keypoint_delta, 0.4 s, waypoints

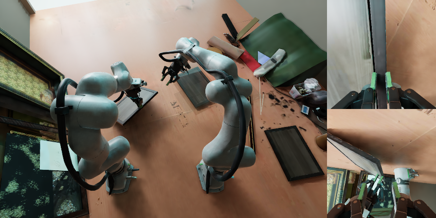R 32 961 747, -56 66 -50, 71 8 -70, 50. L -145 1025 584, 32 90 -29, 69 -43 -57, 19. Camera 1168, 2 88 48, 100 -2 0

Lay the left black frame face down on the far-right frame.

R488537504475463496471455479 L465450510515475477547466453
